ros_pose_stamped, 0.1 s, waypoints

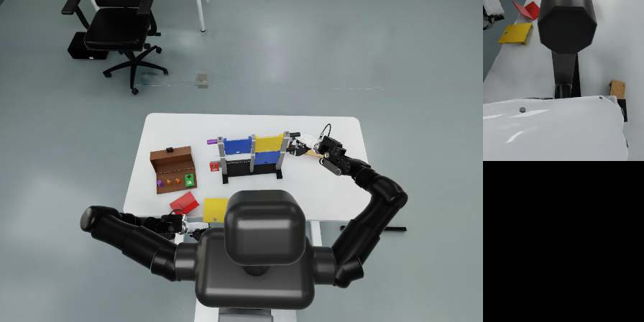R 505 -163 182, -9 76 -65, 99 12 0, 17, tips -54 118 196, -56 173 188, -64 128 153, -84 130 144, -104 131 134. L 126 177 20, -52 -72 -46, 81 -24 -54, 32, tips 39 125 192, 44 183 195, 56 130 159, 76 134 150, 96 137 141. Camera -93 30 1190, 47 2 -88, 3 -100 -1
right_pose: {position: {x: 0.5050, y: -0.1630, z: 0.1821}, orientation: {x: -0.600, y: -0.681, z: -0.280, w: 0.313}}
right_gripper: {position: 0.0174}
right_thumb: {thumb_x: -0.0541, thumb_y: 0.1180, thumb_z: 0.1959}
right_index: {index_x: -0.0559, index_y: 0.1734, index_z: 0.1877}
right_middle: {middle_x: -0.0635, middle_y: 0.1283, middle_z: 0.1526}
right_ring: {ring_x: -0.0840, ring_y: 0.1305, ring_z: 0.1443}
right_little: {little_x: -0.1035, little_y: 0.1309, little_z: 0.1339}
left_pose: {position: {x: 0.1259, y: 0.1771, z: 0.0198}, orientation: {x: 0.596, y: 0.612, z: -0.514, w: 0.076}}
left_gripper: {position: 0.0316}
left_thumb: {thumb_x: 0.0385, thumb_y: 0.1247, thumb_z: 0.1921}
left_index: {index_x: 0.0437, index_y: 0.1834, index_z: 0.1946}
left_middle: {middle_x: 0.0556, middle_y: 0.1304, middle_z: 0.1590}
left_ring: {ring_x: 0.0757, ring_y: 0.1343, ring_z: 0.1501}
left_little: {little_x: 0.0956, little_y: 0.1375, little_z: 0.1410}

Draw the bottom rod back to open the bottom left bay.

right_pose: {position: {x: 0.5048, y: -0.1631, z: 0.1822}, orientation: {x: -0.602, y: -0.684, z: -0.275, w: 0.307}}
right_gripper: {position: 0.0000}
right_thumb: {thumb_x: -0.0541, thumb_y: 0.1179, thumb_z: 0.1959}
left_pose: {position: {x: 0.1222, y: 0.1737, z: 0.0060}, orientation: {x: 0.494, y: 0.660, z: -0.560, w: 0.081}}
left_gripper: {position: 0.0370}
left_thumb: {thumb_x: 0.0385, thumb_y: 0.1257, thumb_z: 0.1919}
left_index: {index_x: 0.0439, index_y: 0.1825, index_z: 0.1948}
